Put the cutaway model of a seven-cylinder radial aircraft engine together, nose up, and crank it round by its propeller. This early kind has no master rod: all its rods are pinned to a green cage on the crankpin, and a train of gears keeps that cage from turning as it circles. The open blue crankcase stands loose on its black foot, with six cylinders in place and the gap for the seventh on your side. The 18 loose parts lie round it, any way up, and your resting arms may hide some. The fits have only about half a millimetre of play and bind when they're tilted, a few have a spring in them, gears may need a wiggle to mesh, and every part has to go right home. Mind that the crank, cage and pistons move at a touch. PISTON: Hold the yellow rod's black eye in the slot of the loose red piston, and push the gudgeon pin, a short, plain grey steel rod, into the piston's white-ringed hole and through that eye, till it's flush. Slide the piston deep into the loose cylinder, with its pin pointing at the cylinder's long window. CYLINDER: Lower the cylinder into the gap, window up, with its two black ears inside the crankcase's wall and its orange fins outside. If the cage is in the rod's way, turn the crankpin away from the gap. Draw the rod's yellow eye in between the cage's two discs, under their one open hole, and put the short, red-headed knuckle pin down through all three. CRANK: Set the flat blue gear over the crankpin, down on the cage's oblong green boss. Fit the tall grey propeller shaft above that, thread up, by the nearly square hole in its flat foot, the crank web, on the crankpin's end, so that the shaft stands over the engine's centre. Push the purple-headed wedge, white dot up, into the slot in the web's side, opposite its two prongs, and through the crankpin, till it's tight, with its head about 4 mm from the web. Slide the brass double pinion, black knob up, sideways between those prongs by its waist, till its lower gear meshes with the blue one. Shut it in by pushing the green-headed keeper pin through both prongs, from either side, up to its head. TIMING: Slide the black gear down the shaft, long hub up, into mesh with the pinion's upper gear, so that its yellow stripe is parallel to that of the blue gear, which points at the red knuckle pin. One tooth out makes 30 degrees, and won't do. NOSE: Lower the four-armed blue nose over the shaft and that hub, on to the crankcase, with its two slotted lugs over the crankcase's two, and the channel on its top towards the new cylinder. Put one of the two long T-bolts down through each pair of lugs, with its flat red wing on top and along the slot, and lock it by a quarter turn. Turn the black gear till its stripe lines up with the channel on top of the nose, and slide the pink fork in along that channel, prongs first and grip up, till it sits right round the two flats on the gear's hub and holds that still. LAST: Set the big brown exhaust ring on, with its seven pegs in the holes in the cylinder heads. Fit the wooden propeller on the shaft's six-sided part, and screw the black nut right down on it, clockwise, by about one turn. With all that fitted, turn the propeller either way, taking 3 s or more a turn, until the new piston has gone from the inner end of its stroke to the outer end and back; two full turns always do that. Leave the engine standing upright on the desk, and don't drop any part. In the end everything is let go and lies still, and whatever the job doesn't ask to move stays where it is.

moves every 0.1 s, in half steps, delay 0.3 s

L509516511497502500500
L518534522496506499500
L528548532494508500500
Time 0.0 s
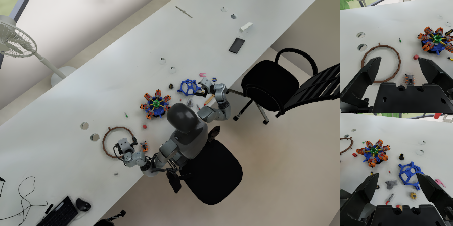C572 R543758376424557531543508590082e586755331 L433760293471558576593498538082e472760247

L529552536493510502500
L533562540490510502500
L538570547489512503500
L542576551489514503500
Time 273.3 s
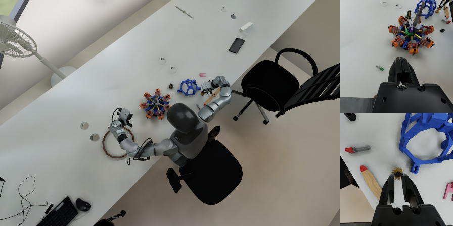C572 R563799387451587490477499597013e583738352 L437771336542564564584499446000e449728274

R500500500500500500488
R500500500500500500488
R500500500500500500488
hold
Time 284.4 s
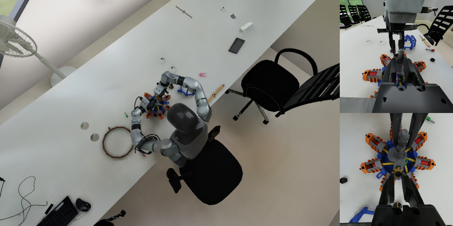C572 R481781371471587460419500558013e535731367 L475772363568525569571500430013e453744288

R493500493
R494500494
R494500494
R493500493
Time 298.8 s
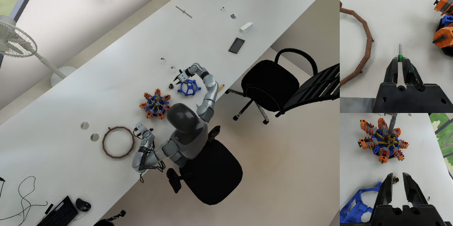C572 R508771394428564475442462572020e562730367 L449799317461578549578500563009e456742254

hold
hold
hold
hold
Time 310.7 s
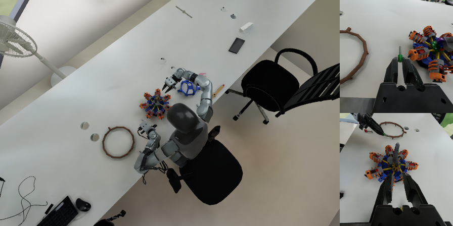C572 R485770373436555447432490572020e550731369 L456783326452555568575486564009e459748255

R465492475487496499500e472516495 L581470583533490471492
R484490493 L571486582533488477492
R496494502 L568516579531488477492
R496496499 L570528580531488477492
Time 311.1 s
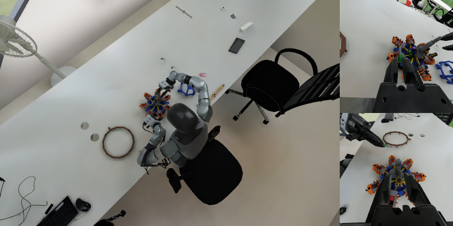C572 R478769366439550438429501571027e544733369 L470774339460550577569461562009e463760265

R496496499 L561540569528490480492e598552533
R497496497 L554540560524492484492e592538522
R497496497 L544538550521494487491
R497496497 L541532550521494490491
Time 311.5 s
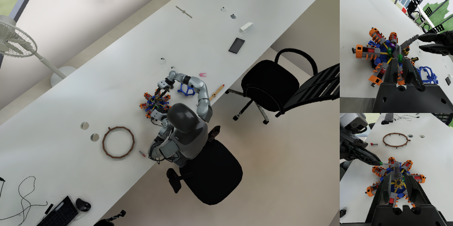C572 R478769366439550439430501571027e544734368 L482777353462542582556440557009e476772276

L529522530514498494491
L520510514507500498491
L511498503
L513496501
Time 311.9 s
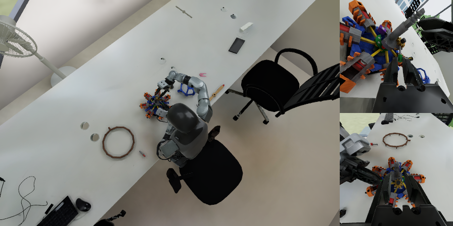C572 R478769367439550439430501571027e543734368 L488784361461537584548430553009e488776279

L514494502
L514496502
L510496501
L507498501
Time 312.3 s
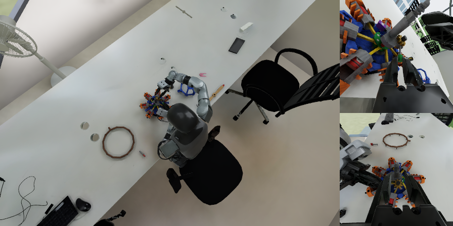C572 R478768366439550439429500571027e543734368 L488785361461536585549430552009e489776279

L504498501
hold
hold
hold
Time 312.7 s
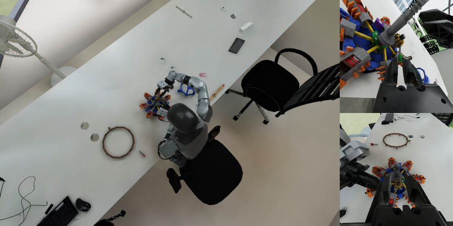C572 R478768366439550439429500571027e543734368 L489784361462536585549430551009e490776279

hold
R497504497
R494506494
R491508492500502500500
R493510490
R493510490
R496512493
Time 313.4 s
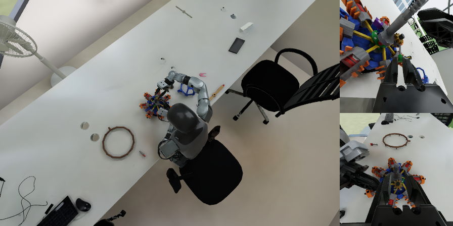C572 R477769366438550439430500571027e543734368 L490784361462536585549430551009e490776280

R497512492497502497500
R497512492
R497512492
R498512493
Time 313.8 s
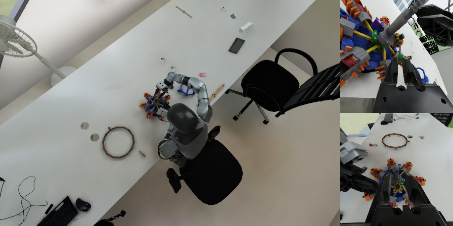C572 R475769365438550440430500572027e543735368 L490784361462536585549430551009e490776280

R497512492
R497512492
R497512492
R498512493
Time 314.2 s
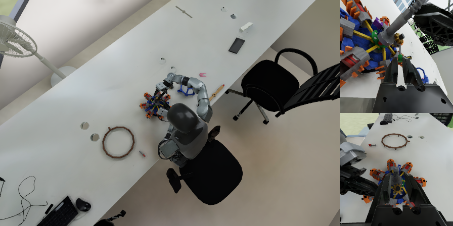C572 R474770364438550440431500572027e542735368 L490784361462536585549430551009e490776280

R498512493
R497512492
R498512493
R501510496
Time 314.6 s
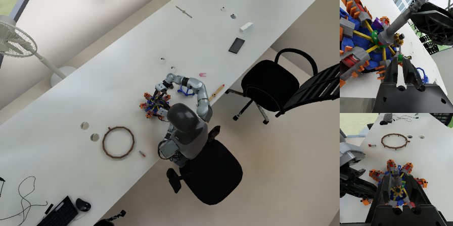C572 R473771363437549440431500572027e542735368 L490784361462536585549430551009e490776280

R503508497
R503508497
R503508497
R504508498
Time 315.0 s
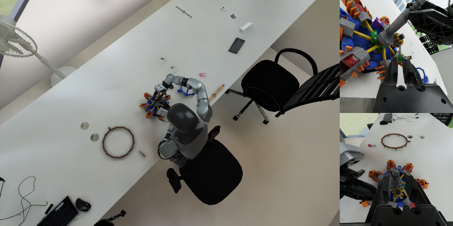C572 R473771362438550440431500572027e541736368 L490784361462536585549430551009e490776280

R504506498
R501504499
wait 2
R500500500500502500473
R500500500500502500473
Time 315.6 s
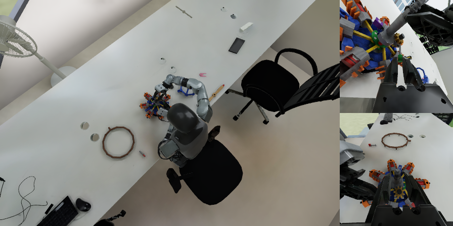C572 R473772362438550439430501572027e542736368 L490784361462536585549430551009e490776280

R500500500500500500486
R500500500500500500488
R500500503500500500488
R500500500500500500488
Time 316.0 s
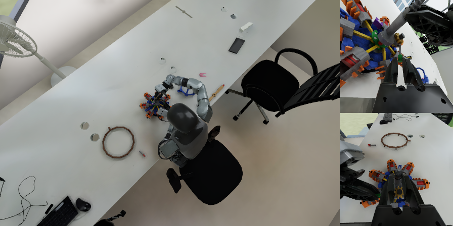C572 R473772362438550440431501572013e542736368 L490784361462536585549430551009e489776279

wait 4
L499504501497506497491
L497506503494512494491
L499508504491516492491
L497504506493516490492
L497504506491516489492
L494504506491516489492
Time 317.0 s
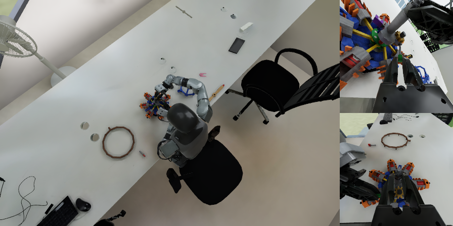C572 R473772362438550440431501572013e542736368 L490785361467539586551430551009e487776279

L496502504496510493492
L497500503498504496492
L497496503
L496496502
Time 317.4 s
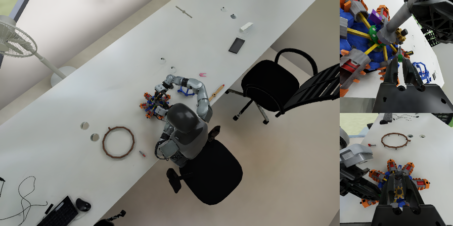C572 R473772362438550440431501572013e542736368 L489787362477545586551430550009e483775279

L496496502
L496496502
L496496502
L497496500
hold
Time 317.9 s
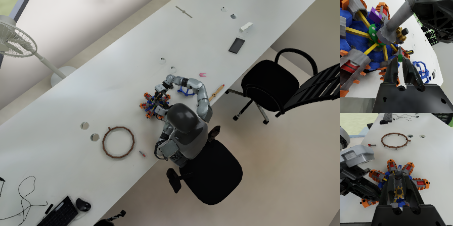C572 R473772362438550440431501572013e542736368 L489787362477545586551430550009e483775280

hold
hold
hold
L499500501
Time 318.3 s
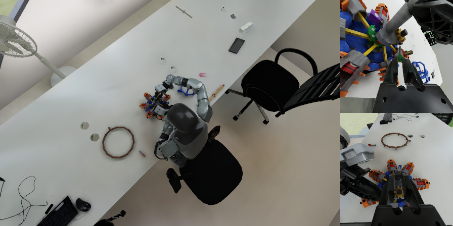C572 R473772362438550440431501572013e542736368 L489786362477545586551430550009e483775280

L496500504
L494500506
L493502504
L493504504
L489502506
L486502509
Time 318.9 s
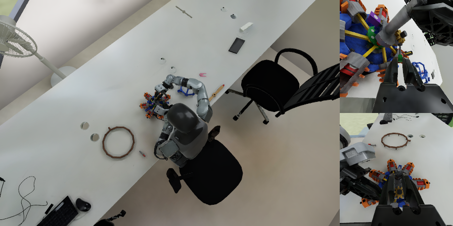C572 R473772362438550440431501572013e542736368 L489786363478545587551430550009e482775280

L482500510
L482500508
L480502506
L479502508
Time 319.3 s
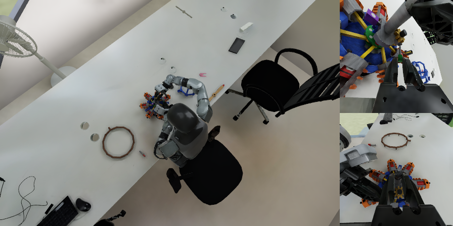C572 R473772362438550440431501572013e542736368 L489786364479545587552430548009e482774281

L479502508
L478504506
L478504506
L479504505
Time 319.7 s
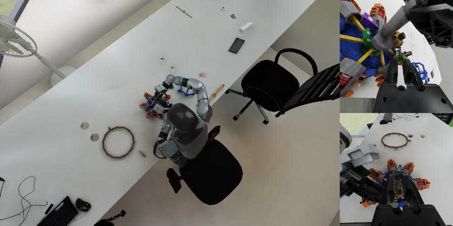C572 R473772362438550440431501572013e542736368 L488786365480544587552429548009e481774282

L478504506
L476504508500494500492
L476504505500494500492
L476504505499494501492
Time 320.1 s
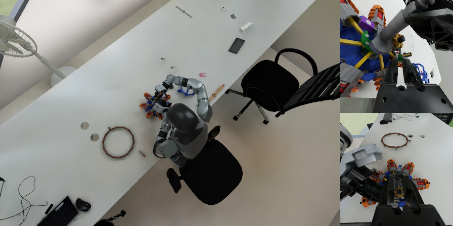C572 R473772362438550440431501572013e542736368 L487786366480544588552429547009e480774283

L476504505499494501492
L476504505499494501492
L479504502497492500492
L480504500497492500491
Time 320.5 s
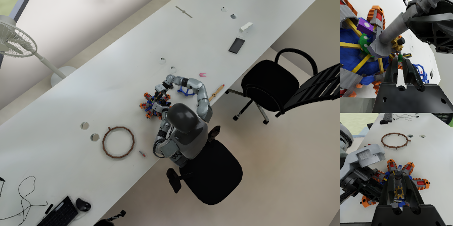C572 R473772362438550440431501572013e542736368 L486785368481543588552429547009e480773283

L482504499497492500492
L482504499499492501492
L482504499499492501492
L483504498499494501492
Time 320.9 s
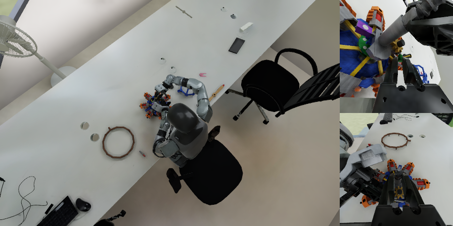C572 R473772362438550440431501572013e542736368 L486786368481544588552429547009e480773284

L483502498
L484502496
L493500490
L500498486
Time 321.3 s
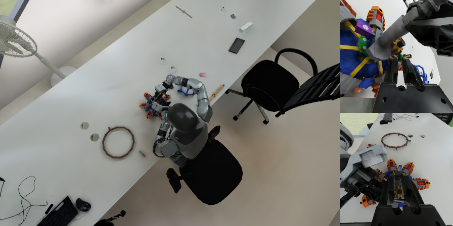C572 R473772362438550440431501572013e542736368 L485786369481544588552429547009e480773284

L502498483
L502500486
L505492486500498500492
L510484484
L508486488
L508492494
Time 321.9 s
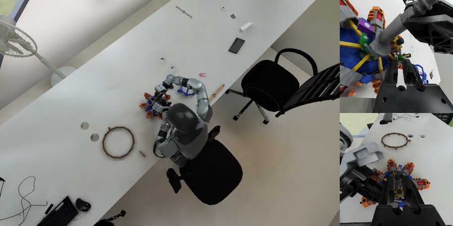C572 R473772362438550440431501572013e542736368 L487785367480544588551429548009e481774283

L504494498
L503494500
L503494500
L503494500
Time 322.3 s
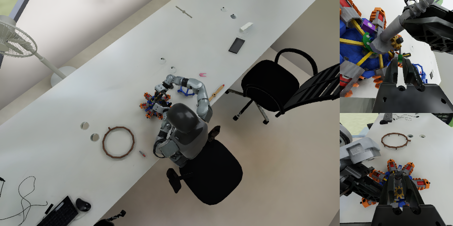C572 R473772362438550440431501572013e542736368 L487784365479545587550429549009e481774283

L503496500
L501496499
hold
hold
hold
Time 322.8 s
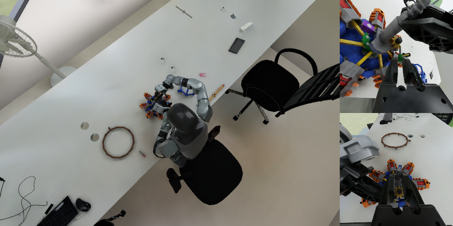C572 R473772362438550440431501572013e542736368 L487783365479544587551429549009e481774283

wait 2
R500500500500510500490
R500500500500520500490
R499500501500530500490
R499500501500532500490
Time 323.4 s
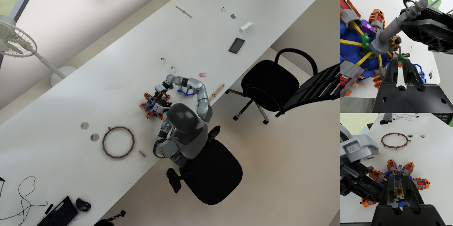C572 R473772362437550440431501573013e543736368 L487783365479544587551429548009e481774283

R499500501500520500490
R499500501500510500490
hold
hold
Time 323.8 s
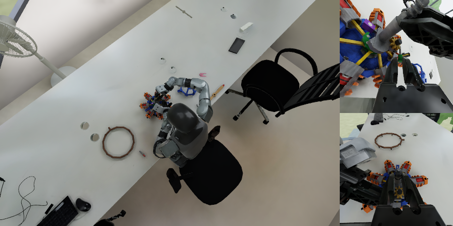C572 R473772362429550451444500583013e547734369 L487783365479544587551429548009e481774282

hold
hold
L501478499499502501492
L501454496499504504492
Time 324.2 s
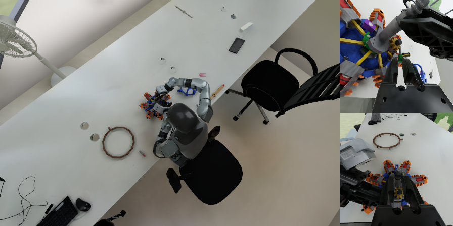C572 R473772362428550452444500583013e548734369 L487783365479544587551429548009e480773283

L511462477497516511492
L522486460495530517491
L533512448492540523492
L541518448492544523492
L547526437491550527492
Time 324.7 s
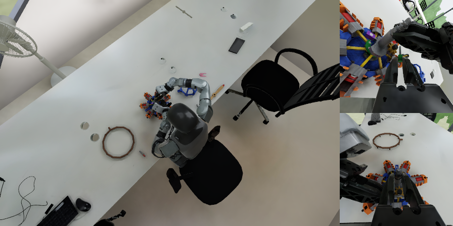C572 R473772362428550452445501583013e548734369 L486779361479545587558434548009e476772281

L549530428488554530492
L550534418488560533492e470468436
L553534415488562533492e475466440
L549536414488562538492
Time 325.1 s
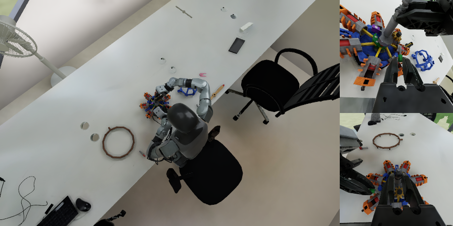C572 R473772362428550452445501583013e548734369 L490784350493550586579450535009e469767271

L548534415488562538492
L549538414487560537491
L545538413487558534491
L542536421488552530491
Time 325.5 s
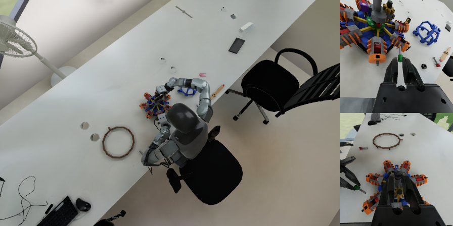C572 R473772362428550452445501583013e548734369 L496790335510557581596472507009e464761262

L536534427488548527491
L534530436488542524491
L530530437488540524491
L522518457492526514491
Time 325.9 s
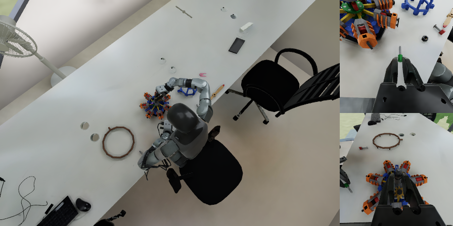C572 R473772362428550452445501583013e548734369 L502796322521566572597491479009e461755257

L514512474494514506491
L508504488497506500491
L508504491
L508504491
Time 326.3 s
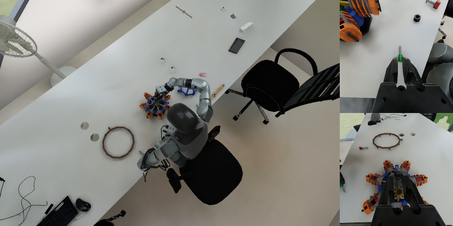C572 R473772362428550452445501583013e548734369 L505799316524571566594501465009e461754256

L508504491
L507502493
L504500496
hold
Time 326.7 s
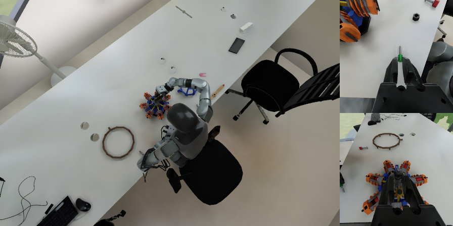C572 R473772362428550452445501583013e548734369 L505799315525572565593500464009e461754256

hold
hold
hold
L500506500
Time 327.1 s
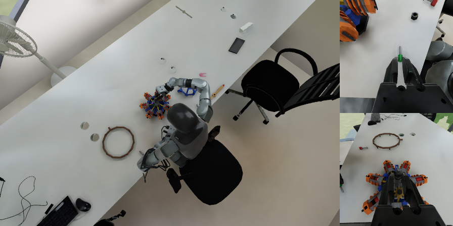C572 R473772362428550452445501583013e548734369 L506799314526572565593500463009e461754256

L500510500
L499514501
L499516501
L500516503
L500516503
L499514504
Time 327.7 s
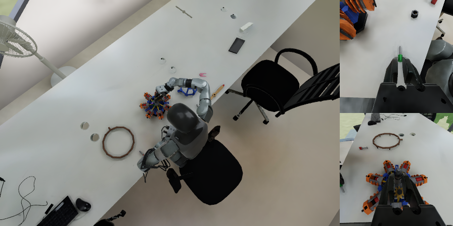C572 R473772362428550452445501583013e548734369 L506801314526572564593499463009e461754256

L500514503
L500512503
L500512503
L499514501
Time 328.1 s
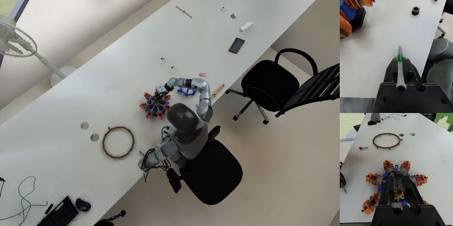C572 R473772362428550452445501583013e548734369 L506803314526572564593499463009e462755256

L499514501
L499516501e497502509
L499516501
L497518500
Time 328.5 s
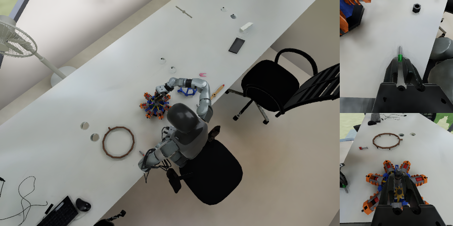C572 R473772362428550452445501583013e548734369 L506805314526572564593499463009e462756256

L496516496
L500500500500500500491
L500500500
hold
